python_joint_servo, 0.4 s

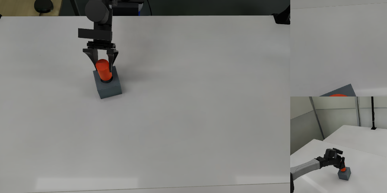R joints -5 114 94 -19 0 0, 537 -51 138, 78 -8 -63, -10 -100 0, 42. Camera 931 72 747, -42 3 -91, 1 100 3
arm.servo_j([-0.092, 1.986, 1.647, -0.340, 0.008, -0.003])
arm.gripper.move(0.042)

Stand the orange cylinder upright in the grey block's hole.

arm.servo_j([-0.092, 2.018, 1.638, -0.323, -0.002, -0.005])
arm.gripper.move(0.030)
